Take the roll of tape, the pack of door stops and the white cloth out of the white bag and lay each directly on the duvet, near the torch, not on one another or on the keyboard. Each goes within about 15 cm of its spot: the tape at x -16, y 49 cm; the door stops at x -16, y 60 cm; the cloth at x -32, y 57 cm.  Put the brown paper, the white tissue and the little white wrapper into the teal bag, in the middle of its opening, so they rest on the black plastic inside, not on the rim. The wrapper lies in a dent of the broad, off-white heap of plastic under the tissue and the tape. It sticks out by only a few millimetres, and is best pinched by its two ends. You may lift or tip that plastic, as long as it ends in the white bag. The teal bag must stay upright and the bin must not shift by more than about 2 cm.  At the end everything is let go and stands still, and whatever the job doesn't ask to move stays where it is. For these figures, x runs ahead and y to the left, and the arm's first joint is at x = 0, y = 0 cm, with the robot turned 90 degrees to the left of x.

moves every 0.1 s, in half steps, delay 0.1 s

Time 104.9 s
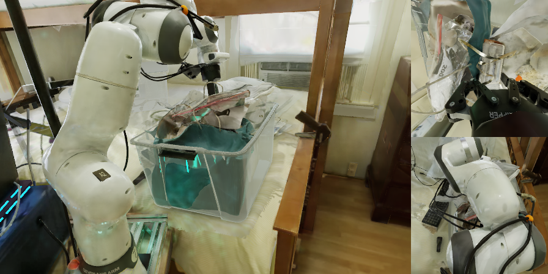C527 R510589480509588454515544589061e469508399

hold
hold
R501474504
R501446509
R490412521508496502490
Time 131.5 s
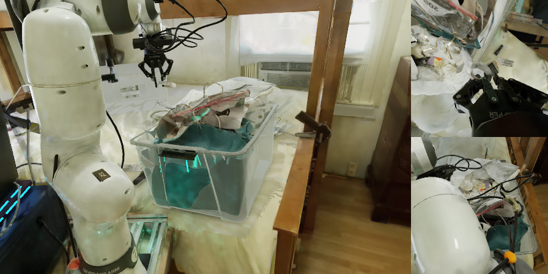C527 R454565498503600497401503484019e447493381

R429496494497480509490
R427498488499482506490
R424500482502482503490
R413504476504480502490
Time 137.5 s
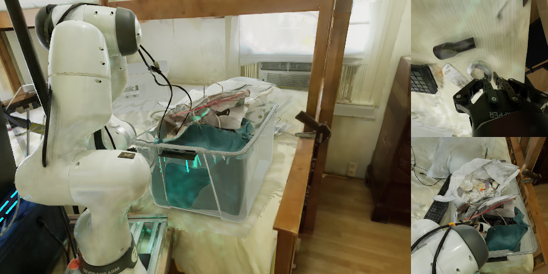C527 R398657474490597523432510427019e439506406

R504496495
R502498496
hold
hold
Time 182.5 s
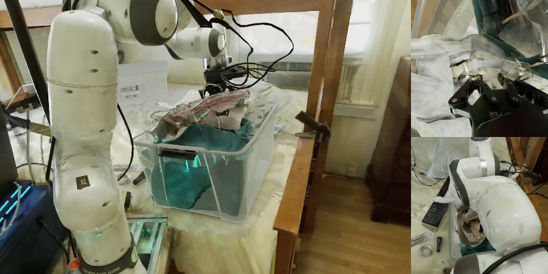C527 R511593489503600501403504476043e465497381

hold
hold
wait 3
R497474499
R497446499
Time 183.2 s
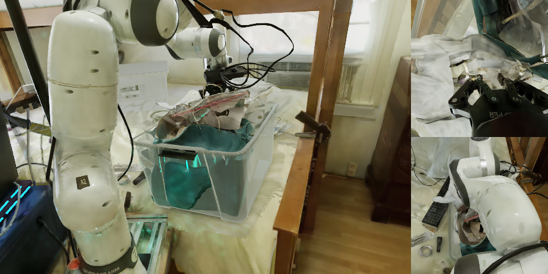C527 R511593489503600501403503476043e465497381

R478404500
R456372502
R430368498503514498490
R415376493504528495490
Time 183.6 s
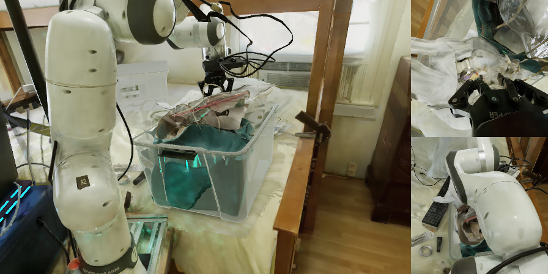C527 R510583490503600500403503477043e462496380

R407398482503540491490
R404416474503548491490
R417438449506546491490
R432456425508542495490
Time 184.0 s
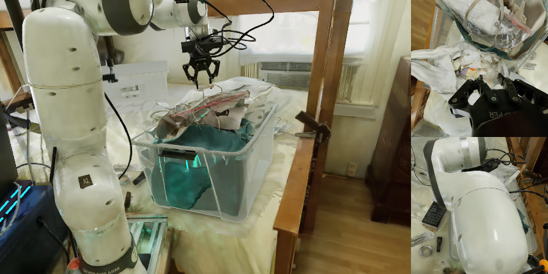C527 R497567489508600500400508495043e452492377

R449472414508536495490
R467484398509532496490
R479492387511528495490
R487496382514526496490
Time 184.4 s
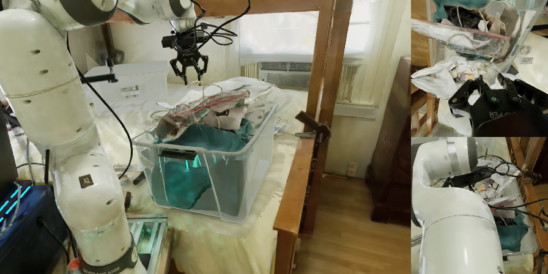C527 R489562480509600500401508512043e440489369

R494500406513520494490
R494502406515518493490
R491502406516516495490
R488504398517516496490
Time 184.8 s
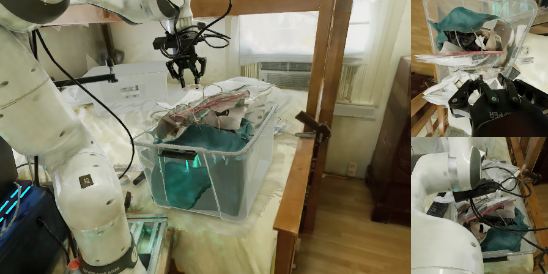C527 R488561467510600501403509524043e426489360

R492502417516512495490
R500510416518512495490
R509518415518514495490
R517528408521516496490
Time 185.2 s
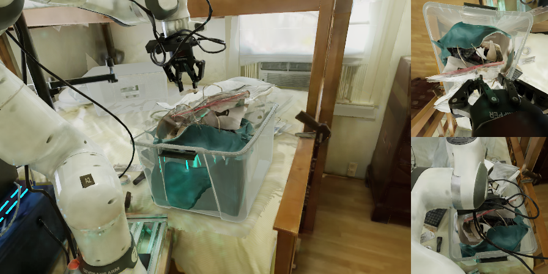C527 R487561455510599504406509533043e416492351

R536540424522514497490
R551552443525512498490
R564562459524508501490
R550550475520504501490
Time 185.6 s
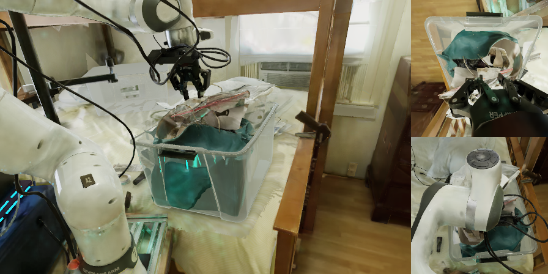C527 R492566445511599510409506542043e410494345

R546556482517502501490
R539556491513502498490
R531548496512500497490
R527550497511498498490
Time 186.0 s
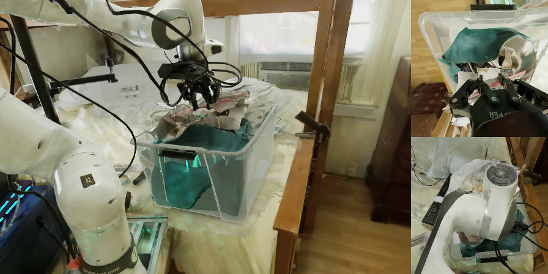C527 R498574442510598514411503545043e411494345

R523546499508498497490
R522544497508498497490
R521532499508498497490
R518528498508498497490
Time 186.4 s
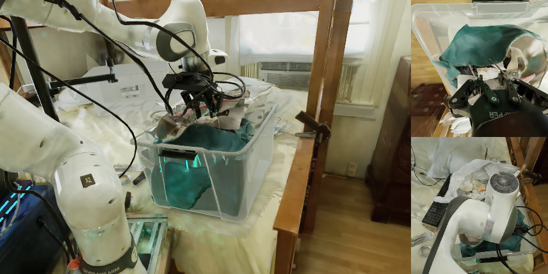C527 R500581442510598515411502545043e413493346

R516524499508498497490
R516522499508498497490
R515522497508498497490
R515524497508498497490
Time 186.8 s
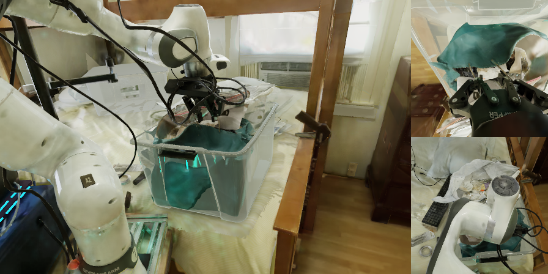C527 R501584442510598515411502545043e415492347

R515524497508498497490
R515522497505498497490
R515514497505498497490
R513508498507498496490
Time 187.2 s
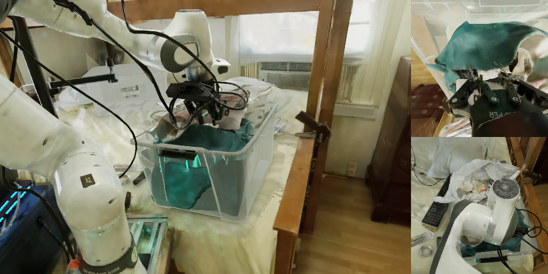C527 R502587442510598515411502545043e416492348

R513504498507498496490
R512504497507498496490
R512504497507498496490
R508504495
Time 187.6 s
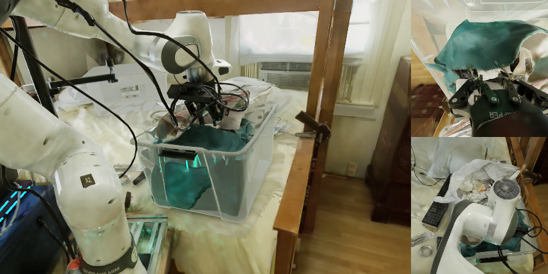C527 R502587442510598516411502545043e416492348

R506502494
R499498496
R498496497
R496494498
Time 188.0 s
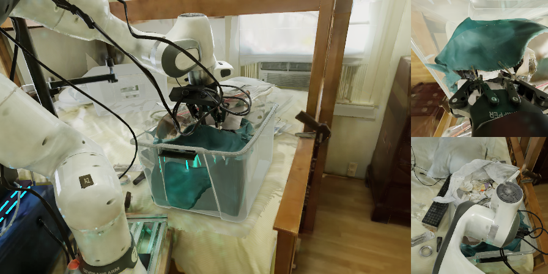C527 R504588441511598518410501544043e415492349

R497496499
hold
hold
hold
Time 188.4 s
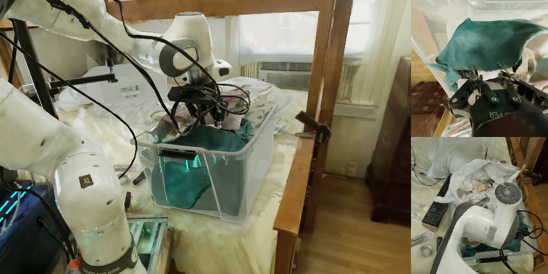C527 R503587441512598519410502544043e414492348

hold
R501502502498500501514
R501502502498500501513
R501502502498500501513
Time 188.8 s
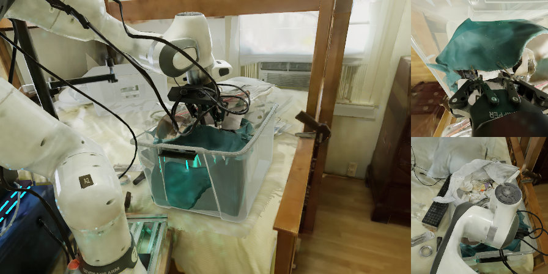C527 R503587441512598519410502544047e414492348

hold
hold
hold
hold
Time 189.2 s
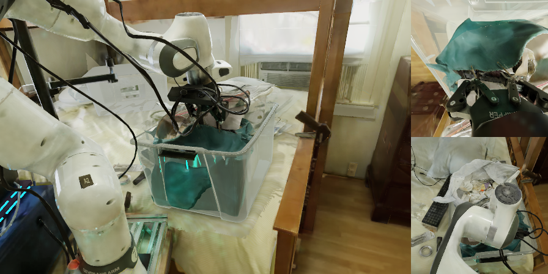C527 R503588441512598518410502544056e414492348

hold
hold
R501496502
R501496502
hold
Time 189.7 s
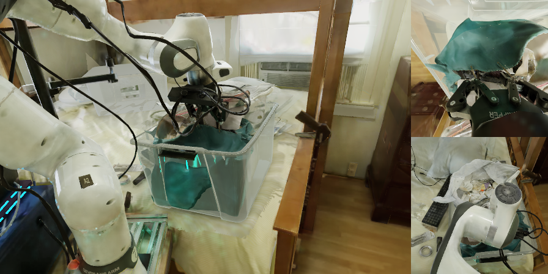C527 R503588441511598518410502544056e415492348

hold
hold
hold
hold
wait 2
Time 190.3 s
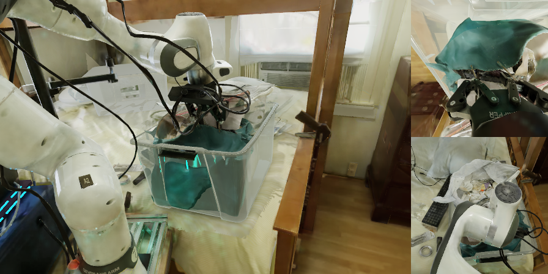C527 R503588441511598518410502544056e414492348

hold
R491454497
R481406493
R455376501497506502500
R429362505494510502500
R419386519489512502500
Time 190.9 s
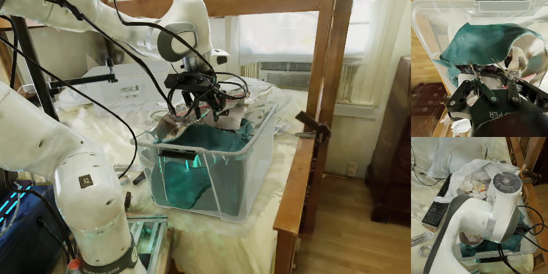C527 R500577442509598516411502545056e412493347

R418414535487514502500
R421438547486514504500
R447466537491508504500
R471482555494504506500
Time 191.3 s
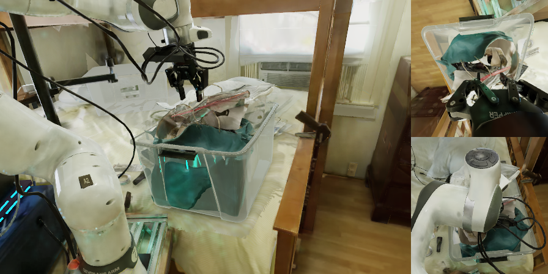C527 R488563446510599508414504551056e408495346

R490494573499502506500
R496500593500500507500
R502502580500500507500
R506504587502500506500
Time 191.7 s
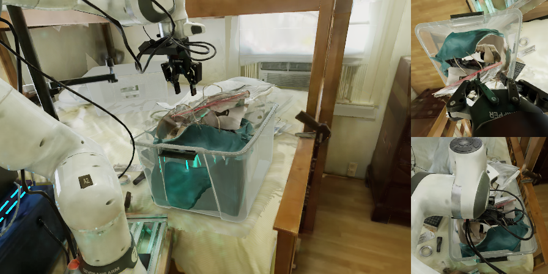C527 R485561454509599506415504552056e412493350

R511504593
R509504606503498505500
R507504591
R512504595503498505528
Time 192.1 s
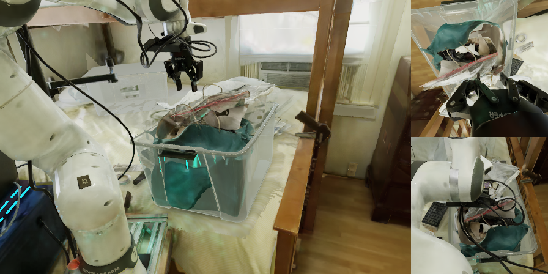C527 R485562465507600505415503552056e421490357

R518504598505500504528
R523504609505500504525
R517506592505500504516
R527508592507498503507
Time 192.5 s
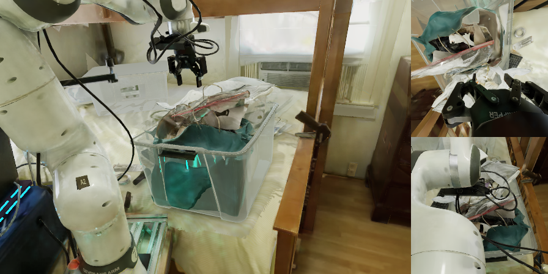C527 R487562476506600505415503552080e432489364

R537508593510498501500
R547508601511498498500
R535508582510498501500
R537520583512498500500
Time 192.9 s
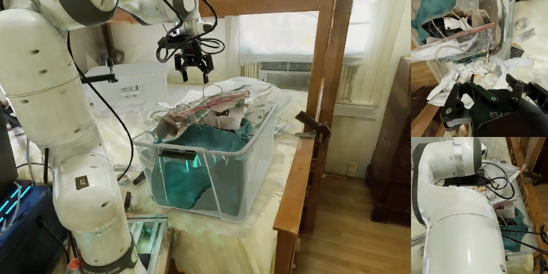C527 R493563487507600507415503552084e443490371

R540530584513498498500
R543536584514498496500
R529534570511498498500
R516542554511498498500
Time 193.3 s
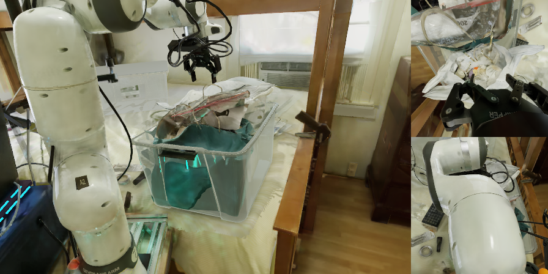C527 R500566496510599511415502553084e452492376

R506546542512498497500
R499546532512498497500
R495546522511498495500
R494544516508498495500
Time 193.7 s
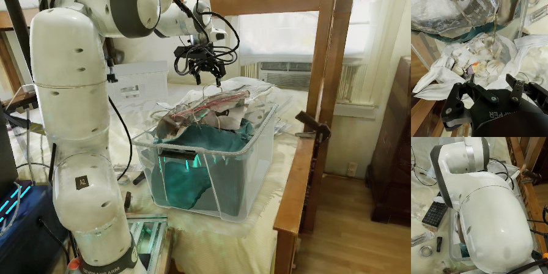C527 R504571501510598515415501553084e457493378

R495538510508498495500
R495534508507498496500
R497532507507498496500
R499532506506498494500
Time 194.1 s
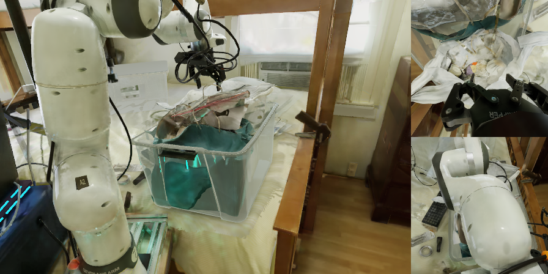C527 R504575502511598518415500552084e457494379

R501532504506498494500
R499528506505498497500
R498522504
R497516502
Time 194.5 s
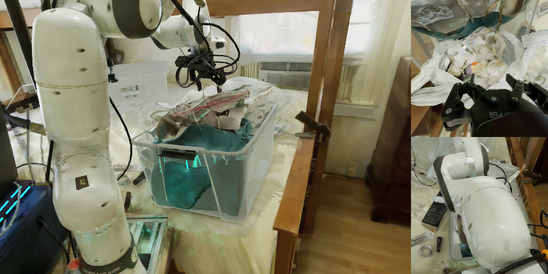C527 R505578503512597519415501552084e458494379

R495514503
R495512503
R494512502
R494512502
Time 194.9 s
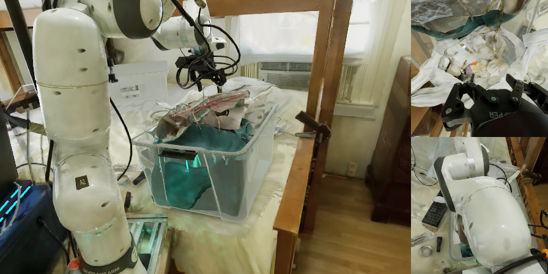C527 R505578503512597519415501552084e458494379

R494508499
R494502499
R496496498
R498494497
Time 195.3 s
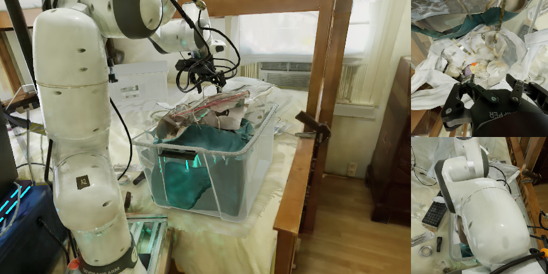C527 R504580504513597520414500552084e458494379

R499494496
R499496496
hold
hold
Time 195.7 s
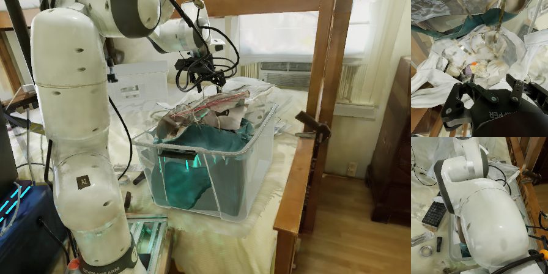C527 R504579503514597521414501552084e457494379

hold
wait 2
R496530505
R495560508500502500500
R495568510
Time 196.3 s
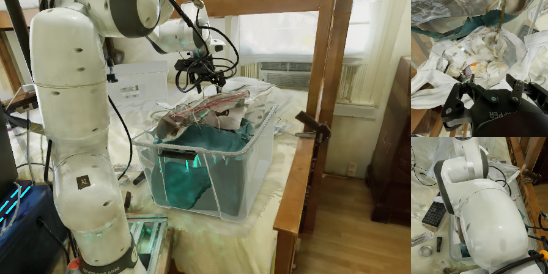C527 R504581503513597520414501552084e457494379

R487566532
R484554549
R486536552
R488530555
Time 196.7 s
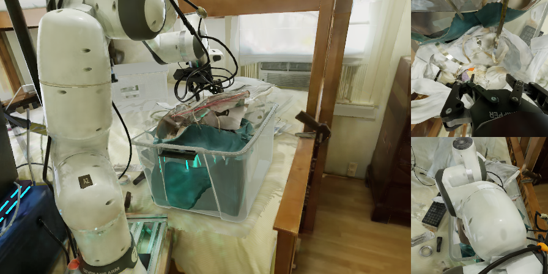C527 R501589504513597520414502551084e459495381

R495524555
R497524554
R500520548
R503522541
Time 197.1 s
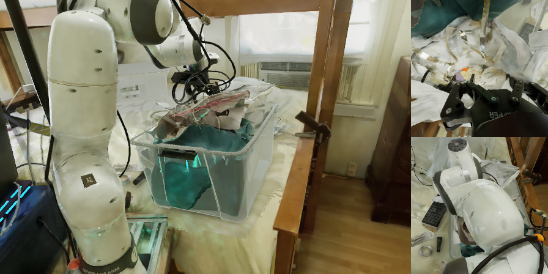C527 R499593508514597519414502551084e462497384

R507522536
R507522533
R506526532
R506530532
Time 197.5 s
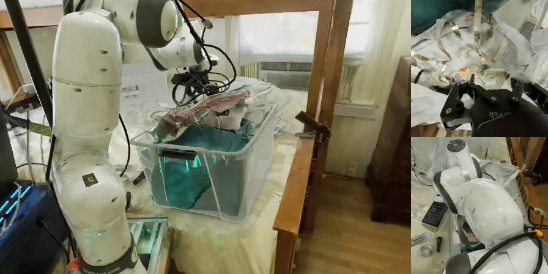C527 R499594510514597520414502551084e464498386

R504532531
R504528528
R502526525
R501524523
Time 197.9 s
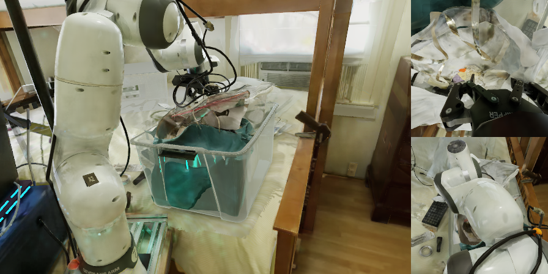C527 R499595511514597520414502552084e464499387

R501524523
R501524523
R503524522
R501524521
R502520513
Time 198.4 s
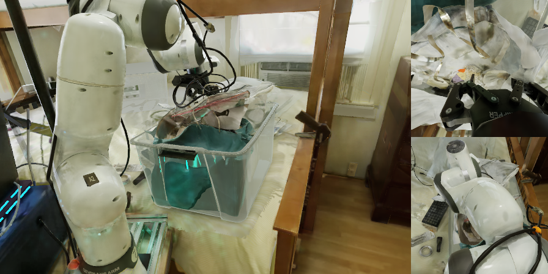C527 R499596513515597521415502552084e465499387

R500518507
R501516504
R501516502
R501516502
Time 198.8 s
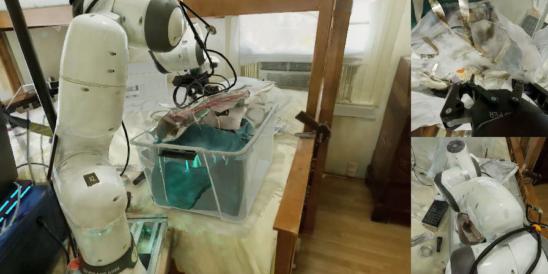C527 R499597514514597521415501552084e466500388

R501516502
R501516502
R501516502
R501516502
R501516502
R501516502
R503514501
R502510499498500501460
R501504497498500501460
R499500496498500501460
R504502488497502502460
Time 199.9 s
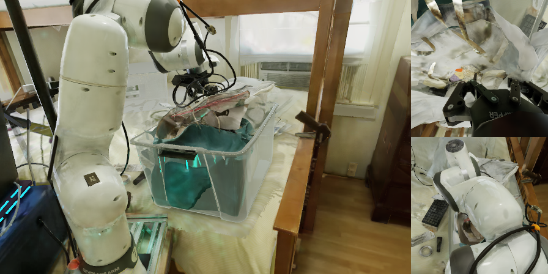C527 R498595515514596522414501552067e466500388

R508504483497502502460
R512506478495504503460
R514506477495504503460
R514508477495504503464
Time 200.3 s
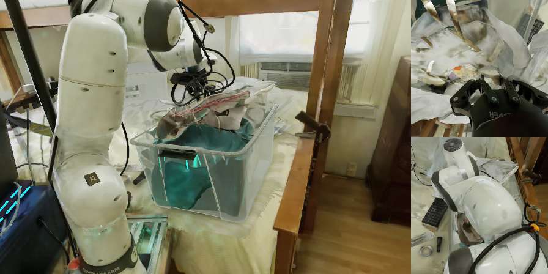C527 R498594516514596523414501551035e465500388

R511506476495504503467
R507506478495502503467
R506506480495502503467
R503506479495502503490
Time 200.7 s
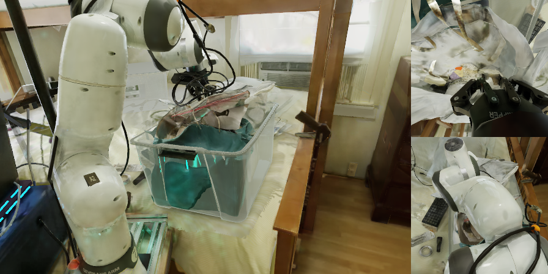C527 R499594516515596523414501552032e465500388

R503506479495502503490
R503508479495502503490
R503508479495502503490
R503508479495502503490
R503508479495502503490
R503508479495502503490
R503508479495502503490
R503508479495502503490
R503508479495502503490
R503508479495502503490
R503508479495502503490
R507484467493502504490
R510462453493500504490
R508436440482492509490
R507414434474484512473
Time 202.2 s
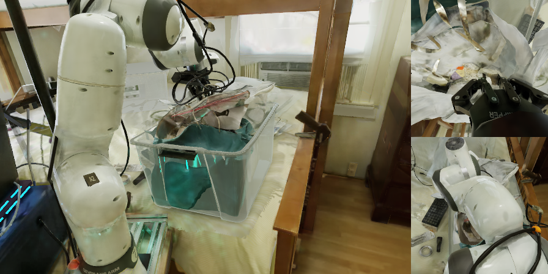C527 R499592514514597522415500552025e465499387

R503426446479484511476
R500444464487488509477
R499468472492492505478
R498482475493494504478
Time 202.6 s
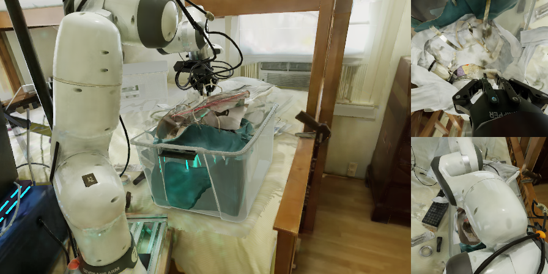C527 R500584509509599515412501548022e464498386

R497484478495496503490
R499484479495496503490
R500484481
R500486486
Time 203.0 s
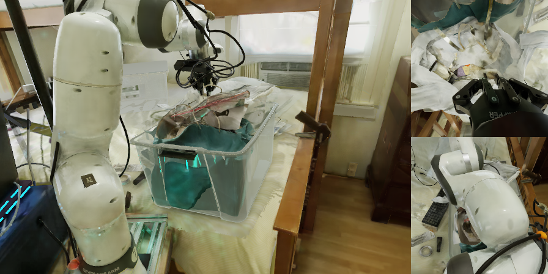C527 R500583508508599513411501546022e464498385

R500492488
R498496494
hold
hold
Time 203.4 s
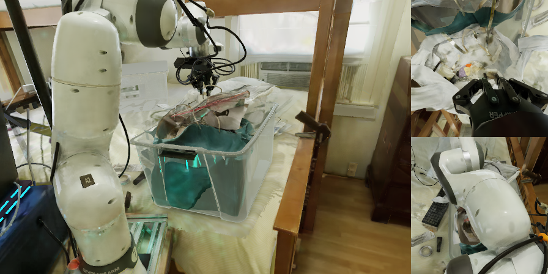C527 R500582506507599512411501546022e463498384

hold
hold
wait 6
R498454497500502500490
R494406487497502502490
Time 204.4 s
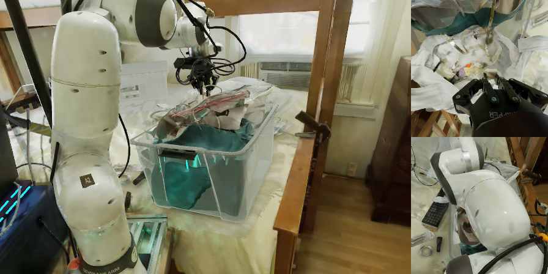C527 R500582506507599512411501546022e463497384

R468372476494492506490
R442356466490482511490
R418386470490472511480
R405424478489466509480
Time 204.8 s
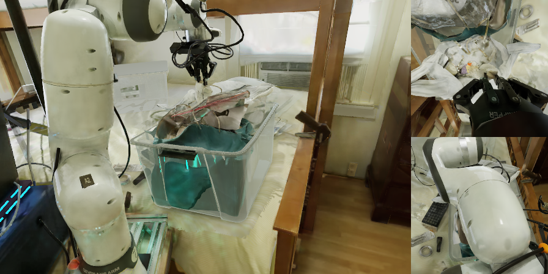C527 R496566503505599510410500543020e458495381

R408458486491466508480
R406482494490464507490
R403490498490464507490
R400494501489462505490
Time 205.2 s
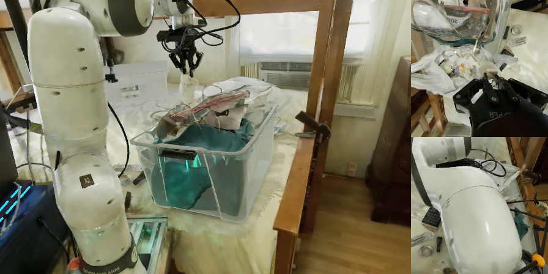C527 R483559500502600506404500528020e453493379

R397494500489460505490
R396494501489460505490
R397492500491460504490
R399492499491460504490
